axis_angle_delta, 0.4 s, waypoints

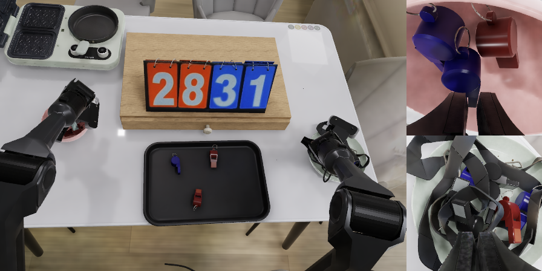R 353 -472 60, 29 -48 -83, -67 -72 18, 0. L 481 298 55, 18 49 -85, -98 10 -15, 6. Camera -9 -8 869, 47 -11 -88, -6 -99 10

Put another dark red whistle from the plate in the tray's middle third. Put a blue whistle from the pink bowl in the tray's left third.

right position: 0.0 0.1 0.3; rotation: 0.20 -0.88 0.44 0.7
left position: -0.1 -0.1 0.1; rotation: -0.09 0.85 0.52 0.7; gripper: 0.0
